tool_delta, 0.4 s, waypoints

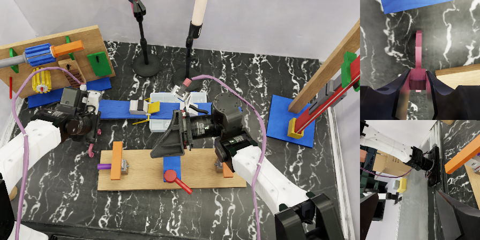R -49 641 216, -99 4 -13, -3 89 46, 80. L -274 834 318, 6 93 37, 98 0 -17, 19. Camera 893, 1 91 41, 100 -1 0

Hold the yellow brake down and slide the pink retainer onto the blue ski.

R511522500480512514501 L529514456501500495481
